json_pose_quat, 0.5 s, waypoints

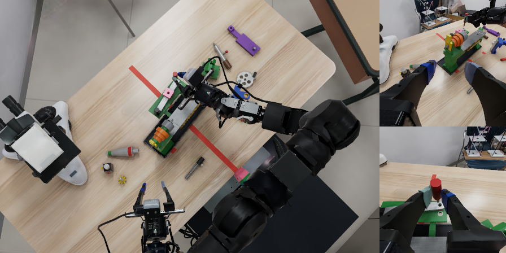R 427 -48 157, 93 13 -34, 13 -99 -1, 15. L 219 238 220, 76 -61 -24, -63 -78 0, 44. Camera 67 239 1402, 17 -16 -97, -69 -72 0
{"right": {"position": [0.427, -0.048, 0.157], "rotation": [0.042, -0.818, -0.053, -0.571], "gripper": 0.015}, "left": {"position": [0.219, 0.238, 0.220], "rotation": [0.206, 0.743, -0.260, 0.581], "gripper": 0.044}}

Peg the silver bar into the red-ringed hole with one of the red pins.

{"right": {"position": [0.426, -0.052, 0.149], "rotation": [0.040, -0.819, -0.052, -0.571], "gripper": 0.000}, "left": {"rotation": [0.206, 0.743, -0.261, 0.581]}}
